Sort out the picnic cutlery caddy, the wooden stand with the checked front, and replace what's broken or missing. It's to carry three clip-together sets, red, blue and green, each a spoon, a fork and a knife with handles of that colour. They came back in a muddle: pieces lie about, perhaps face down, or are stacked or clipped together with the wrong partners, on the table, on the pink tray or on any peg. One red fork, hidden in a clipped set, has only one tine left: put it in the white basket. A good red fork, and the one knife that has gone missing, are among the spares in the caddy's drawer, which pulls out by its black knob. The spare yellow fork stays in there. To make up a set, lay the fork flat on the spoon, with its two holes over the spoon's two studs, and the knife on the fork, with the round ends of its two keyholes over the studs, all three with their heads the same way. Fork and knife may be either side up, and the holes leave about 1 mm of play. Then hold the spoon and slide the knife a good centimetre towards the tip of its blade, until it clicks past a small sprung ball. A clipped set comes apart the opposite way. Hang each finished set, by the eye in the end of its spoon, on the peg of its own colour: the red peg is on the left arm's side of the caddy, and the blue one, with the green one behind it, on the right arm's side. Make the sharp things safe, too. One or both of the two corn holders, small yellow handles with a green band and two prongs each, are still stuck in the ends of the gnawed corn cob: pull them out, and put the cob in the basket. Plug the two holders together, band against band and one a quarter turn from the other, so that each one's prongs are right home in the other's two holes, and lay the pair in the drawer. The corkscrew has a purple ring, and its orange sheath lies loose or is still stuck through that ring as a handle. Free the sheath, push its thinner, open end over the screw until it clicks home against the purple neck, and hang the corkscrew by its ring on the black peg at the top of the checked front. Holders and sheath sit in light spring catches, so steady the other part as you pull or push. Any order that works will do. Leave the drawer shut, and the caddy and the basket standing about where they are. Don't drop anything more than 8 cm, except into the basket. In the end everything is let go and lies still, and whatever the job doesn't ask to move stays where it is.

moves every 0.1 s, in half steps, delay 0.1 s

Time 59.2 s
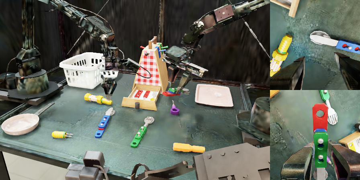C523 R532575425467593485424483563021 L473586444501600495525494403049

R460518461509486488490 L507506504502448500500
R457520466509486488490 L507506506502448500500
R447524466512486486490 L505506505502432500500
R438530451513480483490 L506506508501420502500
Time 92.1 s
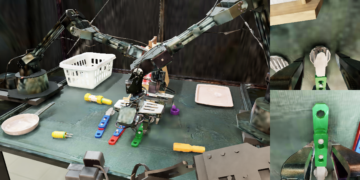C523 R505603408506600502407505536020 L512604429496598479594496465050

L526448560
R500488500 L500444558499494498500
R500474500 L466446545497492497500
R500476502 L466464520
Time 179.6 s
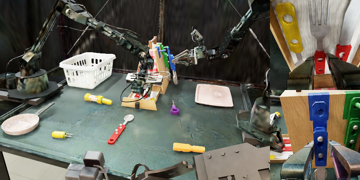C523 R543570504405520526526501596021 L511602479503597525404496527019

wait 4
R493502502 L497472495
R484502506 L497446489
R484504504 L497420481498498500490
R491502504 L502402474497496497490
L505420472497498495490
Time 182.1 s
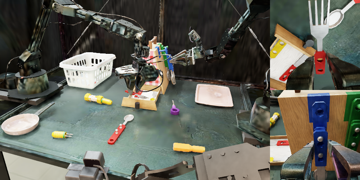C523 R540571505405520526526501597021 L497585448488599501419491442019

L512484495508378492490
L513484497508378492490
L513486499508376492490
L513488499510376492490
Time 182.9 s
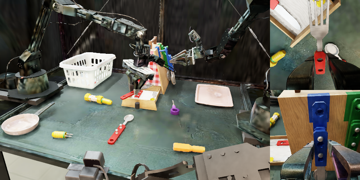C523 R540571505405520526526501597021 L498584446494600498562502422019

L488508448490474498490
L481510437490480499490
L477510428487474501490
L483506444490480499490
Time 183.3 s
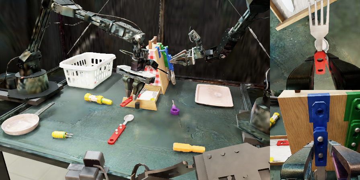C523 R540571505405520526526501597021 L495587437494599490579499439019

L481508437490480499490
L478508431488474499490
L482506442490480499490
L484502442490482498490
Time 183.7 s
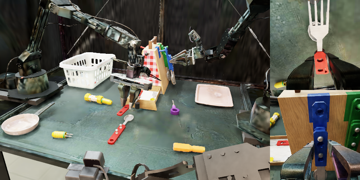C523 R540571505405520526526501597021 L492590427495598483588497453019

L487500447490482498490
L486500451490482498490
L487498455490486498490
L493494471495494497490
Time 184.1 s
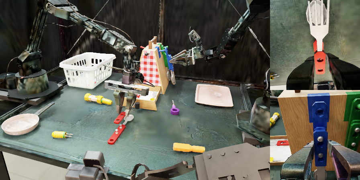C523 R540571505405520526526501597021 L489593419496597477594496465019

L498498483
L500502492
L502506492
L500510494
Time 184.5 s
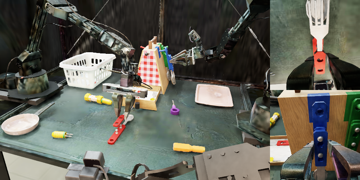C523 R540571505405520526526501597021 L488594417497597475594494468019

L500514494
L497518495
L497522495
L497516495
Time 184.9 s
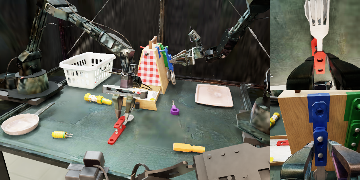C523 R540571505405520526526501597021 L489595417499597474595493469019

L497510495
L497506495
L497506495
L497506495
L497508495
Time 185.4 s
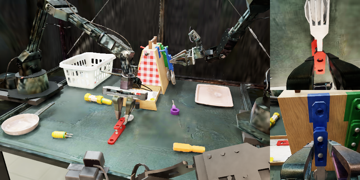C523 R540571505405520526526501597021 L489596417498597474595493469019

L499504496
hold
hold
hold
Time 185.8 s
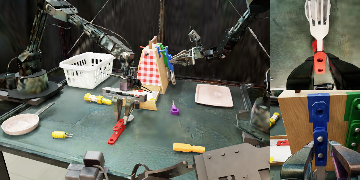C523 R540571505405520526526501597021 L488597417498597475594494467019

hold
hold
hold
hold
hold
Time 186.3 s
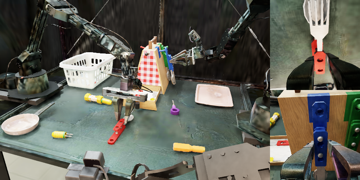C523 R540571505405520526526501597021 L488597416498597475594493467019

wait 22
R496500501 L499504504
R491502502500498500490 L499506506500502502490
R484506506 L499504506
R480508507 L497504503
R482506506 L499502504
R484508504 L501500504
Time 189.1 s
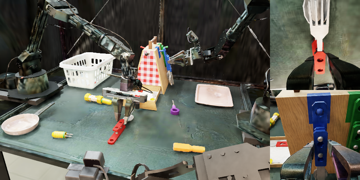C523 R538572505405520525525501597021 L488597416497597475594494466019

R486508507 L501500504
R484508506 L501500504
R484508504 L501500504
R488506505 L501502504
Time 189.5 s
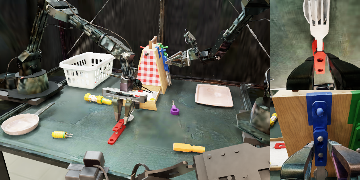C523 R535573506405520525525501597021 L488597416497597475594494465019

R493504502
R498504501
R500502502
hold
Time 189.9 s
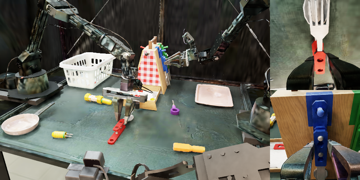C523 R534573506405520525525501597021 L488597417497597475594494466019

hold
R500502500500498498515 L495508503501500502490
R498502500500498500515 L495514503
R500500500500500500512 L496512501501500502490
L498512501
L498514500501500502490
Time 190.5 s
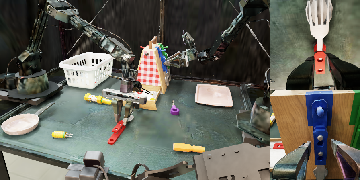C523 R534574506405520524525501597034 L488599417496597475594495466019

L498512501
L500512500
L502512499
L502510499
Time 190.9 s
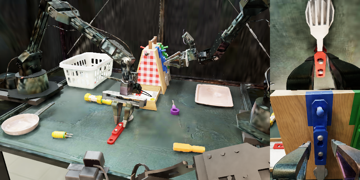C523 R534574507405520524525501597034 L487601417495597476594496466019

L502504499
hold
hold
R518496494 L502502499500500500518
R533492490 L502502499500498500518
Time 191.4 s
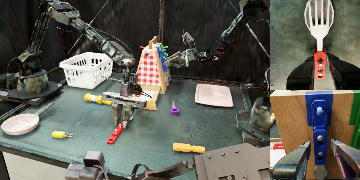C523 R534574506405520524525501597034 L487602417495597476594497466020

R542488490 L502500499500498500515
R536488497 L502496500
R530490497 L502494499
R526492494 L502494499
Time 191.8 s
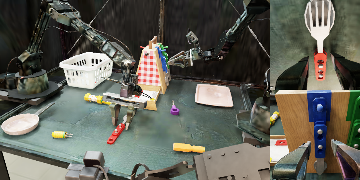C523 R539573505405520524524500597034 L487603417495597476594497466035

R526490494
R528492497
R524492496
R524492496
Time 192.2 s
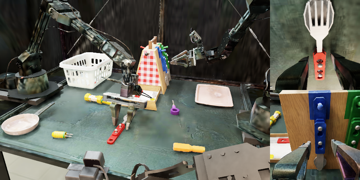C523 R542572504405520524524500597034 L488603417495597476594497466035

R526492496
R519494497
R515496500
R508496500
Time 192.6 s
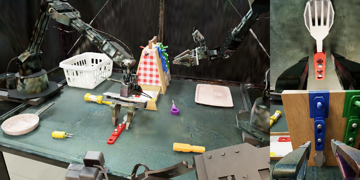C523 R544571504405520524524500597034 L488603417495597476594497466035

R508498500
R508498500
R508498500
R506498500
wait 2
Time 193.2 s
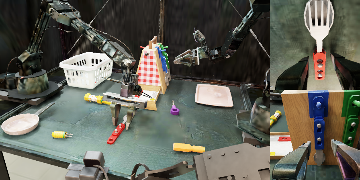C523 R545571503405520524525500597034 L488603417495597476594497466035

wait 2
R492500475505492489494 L500480500
R482500450512482476494 L500458498
R472500433518476469500 L500442498
R463500425519472468500 L499440498
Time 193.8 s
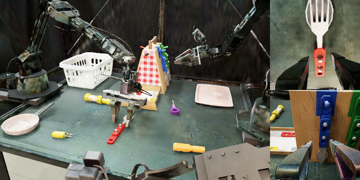C523 R545570499406527521520494598029 L487599417494597476594497466035

R466504423519472468500 L500460498495548488500
R468504424519472468500 L500480498489594479500
R469504426519472466500 L501492496488618472500
R469504426519472466500 L499496496486622472500
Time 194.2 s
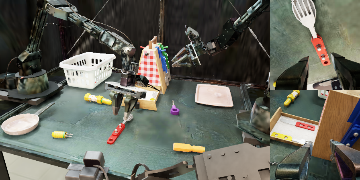C523 R540570486410544510501480598029 L487593418494597475575488435035

R469506426519472466500 L500498494486624472500
R471506429519472466500 L500500494486624472500
R469508436519472468500 L500500494486624472500
R469510443519472466500 L500502494486624472500
